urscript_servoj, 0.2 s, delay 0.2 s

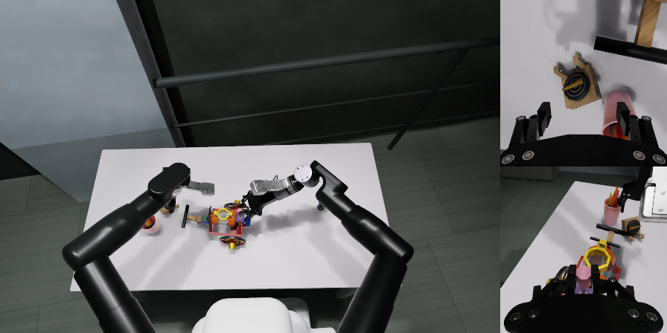R joints 72 36 -77 -76 47 4 64, 430 6 222, -20 84 -50, 97 23 1, 15. L joints -104 34 120 -79 -8 44 -74, 512 270 142, 9 26 -96, -100 -2 -9, 66. Camera 50 -2 1277, 46 -3 -89, -6 -100 0
servoj([1.2560, 0.6331, -1.3515, -1.3318, 0.8189, 0.0744, 1.1206]) # right
rq_move(198) # right
servoj([-1.8140, 0.5852, 2.0988, -1.3757, -0.1372, 0.7737, -1.2988]) # left
rq_move(5) # left

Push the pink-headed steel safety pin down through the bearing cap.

servoj([1.2923, 0.6388, -1.4087, -1.3318, 0.8569, 0.0534, 1.1023]) # right
rq_move(255) # right
servoj([-1.7668, 0.4722, 2.1807, -1.0714, -0.3450, 0.8451, -1.3039]) # left
rq_move(1) # left
